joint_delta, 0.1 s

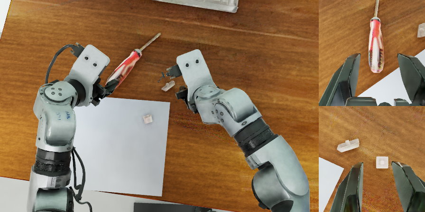R joints -72 -22 43 34 70 58 -19, 375 -47 51, 45 18 -87, 38 -92 0, 31. L joints -48 24 -2 9 13 59 -52, 385 132 85, 55 -43 -71, -60 -80 2, 45. Camera 143 9 855, 23 1 -97, 4 -100 0

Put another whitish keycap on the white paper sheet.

R491492508524484492531501 L500500500500500500500501
